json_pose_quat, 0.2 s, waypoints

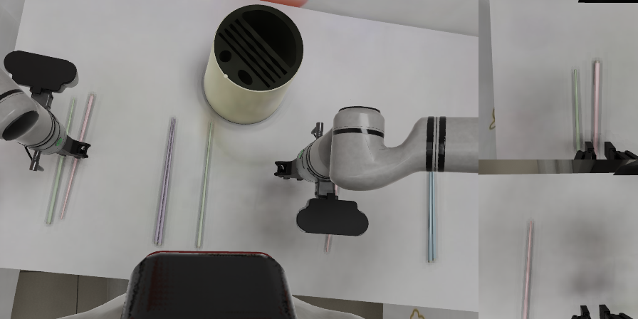R 237 -166 71, 0 1 -100, 8 100 1, 18. L 279 235 39, -1 1 -100, -18 -98 -1, 19. Camera 144 11 905, 14 -9 -99, 0 -100 9
{"right": {"position": [0.237, -0.166, 0.071], "rotation": [0.001, -0.039, -0.999, -0.006], "gripper": 0.018}, "left": {"position": [0.279, 0.235, 0.039], "rotation": [0.003, -0.996, 0.088, 0.003], "gripper": 0.019}}

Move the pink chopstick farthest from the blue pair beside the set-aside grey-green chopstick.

{"right": {"position": [0.241, -0.204, 0.072], "rotation": [0.000, -0.049, -0.999, -0.003], "gripper": 0.017}, "left": {"position": [0.280, 0.234, 0.038]}}
